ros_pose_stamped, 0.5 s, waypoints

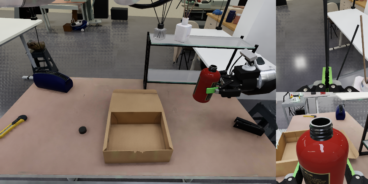R 422 -262 220, 9 97 -23, 100 -9 -1, 70. L 672 -97 483, 87 -31 -38, -33 -94 1, 2. Camera -54 20 554, 78 -3 -62, 0 -100 4
right_pose: {position: {x: 0.4216, y: -0.2616, z: 0.2204}, orientation: {x: -0.581, y: -0.526, z: -0.457, w: 0.421}}
right_gripper: {position: 0.0699}
left_pose: {position: {x: 0.6717, y: -0.0972, z: 0.4832}, orientation: {x: 0.819, y: -0.135, z: 0.549, w: 0.097}}
left_gripper: {position: 0.0024}

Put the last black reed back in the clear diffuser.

right_pose: {position: {x: 0.4214, y: -0.2621, z: 0.2202}, orientation: {x: -0.581, y: -0.526, z: -0.457, w: 0.421}}
right_gripper: {position: 0.0295}
left_pose: {position: {x: 0.6667, y: -0.1022, z: 0.4582}, orientation: {x: 0.802, y: -0.162, z: 0.570, w: 0.080}}
left_gripper: {position: 0.0005}
